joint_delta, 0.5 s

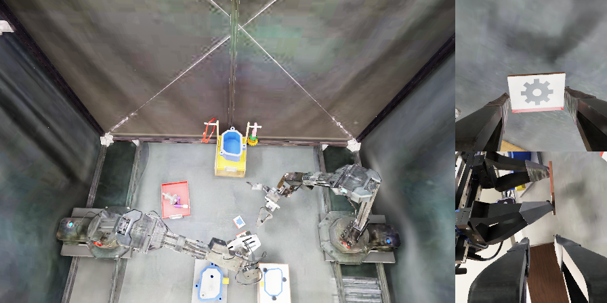R joints -40 19 42 -101 -73 115, 32 -112 81, -74 59 -33, 30 -15 -94, 18. L joints -13 37 -11 31 65 36, -15 -53 50, 43 -16 -89, -38 86 -34, 43. Camera -167 16 1135, 44 0 -90, 2 -100 1

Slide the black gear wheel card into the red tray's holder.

R507506494495502498499 L463483511551490714485
